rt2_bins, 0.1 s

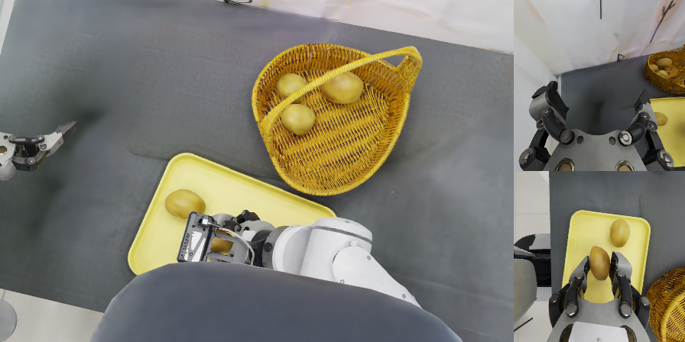R 226 87 85, 0 68 -73, 100 -3 -2, 37. L 350 357 229, 93 -23 -28, -24 -97 0, 121. Camera 191 13 1034, 16 4 -99, 23 -97 0

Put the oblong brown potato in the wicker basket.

0 135 125 131 128 128 118 255 128 128 128 128 128 128 0
